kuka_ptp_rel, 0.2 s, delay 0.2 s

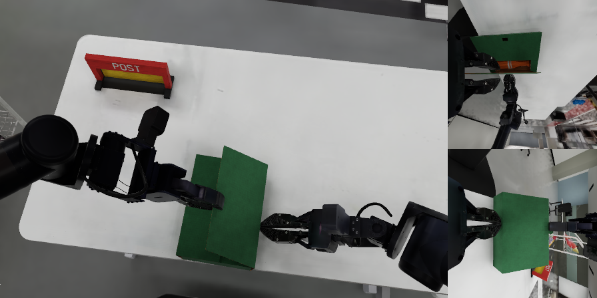R joints -48 -43 107 -72 -40 -29 24, 308 -52 46, 3 86 -50, 100 -4 0, 0. L joints -46 58 -70 -102 133 46 21, 323 72 166, -4 -70 -71, -3 -71 70, 24. Camera 141 28 926, 37 4 -93, 12 -99 0

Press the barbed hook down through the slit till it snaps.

L: PTP_REL {A1 -0.53, A2 0.26, A3 0.25, A4 0.53, A5 0.14, A6 0.46, A7 -0.21}
L: GRIP(11.3)
